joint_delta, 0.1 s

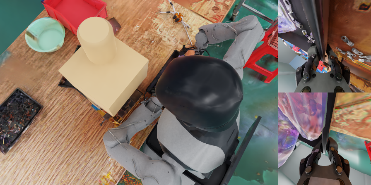R joints 7 1 -53 -84 16 -24 53, 121 -472 53, -23 42 -88, -2 -91 -42, 9. L joints 24 -89 28 -86 117 -32 -25, 248 -146 37, 23 -49 -84, 3 87 -49, 11. Camera 137 193 1350, 15 -22 -97, -83 -56 0

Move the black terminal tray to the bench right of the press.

R501500501503501497501491 L503501499500503515504530
